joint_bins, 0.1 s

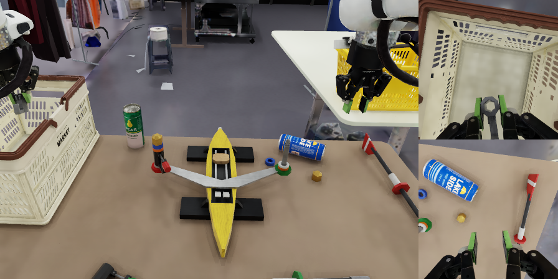R joints 4 18 -3 -89 1 107 -7, 654 -382 193, -1 0 -100, 17 -99 0, 41. L joints -13 1 19 -115 5 135 -12, 636 487 210, 30 10 -95, 29 -96 -1, 25. Camera -93 -8 585, 83 1 -56, 2 -100 2

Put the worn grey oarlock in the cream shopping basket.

128 128 128 128 128 128 128 119 129 131 128 126 127 134 129 0
